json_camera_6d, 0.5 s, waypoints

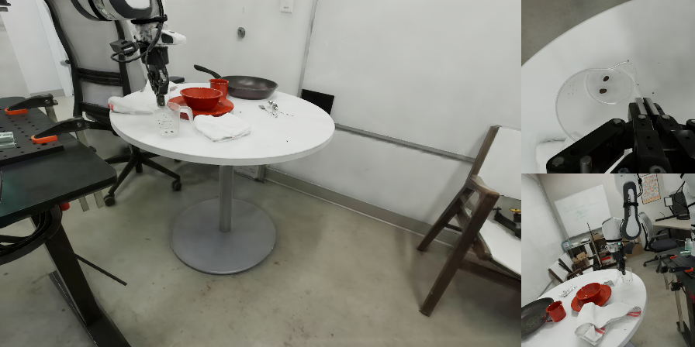R -310 -219 798, -5 88 48, -61 -41 68, 3. Camera 350, 10 -85 -52
{"arm": {"position": [-0.310, -0.219, 0.798], "rotation": [-0.793, 0.255, -0.554, -0.607, -0.407, 0.683], "gripper": 0.003}}

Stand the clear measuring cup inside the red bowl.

{"arm": {"position": [-0.272, -0.352, 0.839], "rotation": [-0.792, 0.244, -0.560, -0.608, -0.405, 0.683], "gripper": 0.000}}
